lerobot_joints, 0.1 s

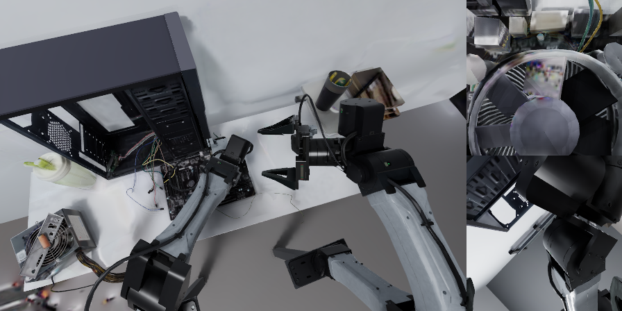R joints -8 71 70 -44 -66 91, 297 -137 333, 41 86 -29, -71 11 -70, 98. L joints -44 123 97 -45 -15 -40, 382 -55 68, 40 -4 -92, -3 -100 3, 93. Camera 149 -10 771, 35 -12 -93, -33 -95 0
{"right_j1.pos": -8.0, "right_j2.pos": 70.6, "right_j3.pos": 70.4, "right_j4.pos": -44.4, "right_j5.pos": -65.8, "right_j6.pos": 91.3, "right_grip.pos": 100, "left_j1.pos": -43.7, "left_j2.pos": 123.1, "left_j3.pos": 96.9, "left_j4.pos": -44.7, "left_j5.pos": -14.6, "left_j6.pos": -39.5, "left_grip.pos": 95}

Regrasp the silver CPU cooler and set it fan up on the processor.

{"right_j1.pos": -8.0, "right_j2.pos": 70.6, "right_j3.pos": 70.4, "right_j4.pos": -44.4, "right_j5.pos": -65.8, "right_j6.pos": 91.3, "right_grip.pos": 100, "left_j1.pos": -43.8, "left_j2.pos": 124.2, "left_j3.pos": 95.2, "left_j4.pos": -45.2, "left_j5.pos": -13.0, "left_j6.pos": -38.6, "left_grip.pos": 76}
